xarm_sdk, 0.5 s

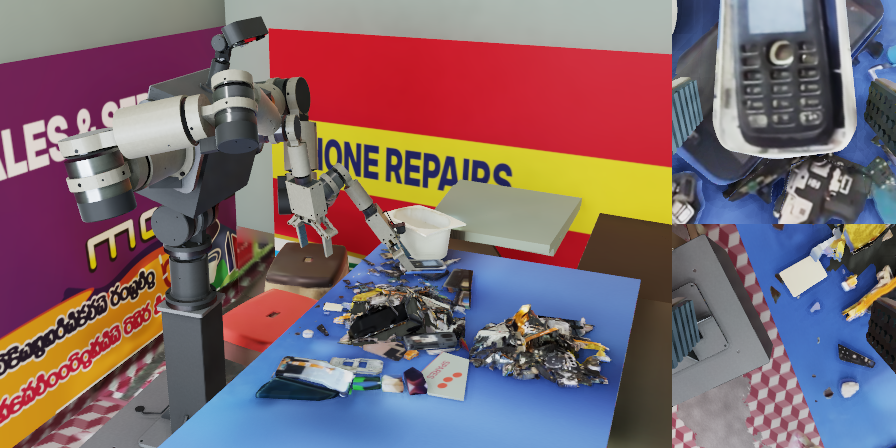R 309 -51 154, 9 19 -98, 90 -43 0, 75. L 459 246 25, 55 21 -81, 36 -93 0, 75. Camera 932 -1612 833, -32 88 -34, 94 35 0
right.set_servo_cartesian([308.7, -51.0, 154.5, -180.0, -12.1, 64.7])
right.set_gripper_position(848)
left.set_servo_cartesian([458.6, 245.8, 25.5, -179.9, -35.8, 21.0])
left.set_gripper_position(840)

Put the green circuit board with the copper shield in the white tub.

right.set_servo_cartesian([308.6, -51.1, 154.6, -179.9, -12.2, 64.8])
right.set_gripper_position(850)
left.set_servo_cartesian([442.0, 239.1, 50.0, -179.8, -35.8, 20.8])
left.set_gripper_position(535)
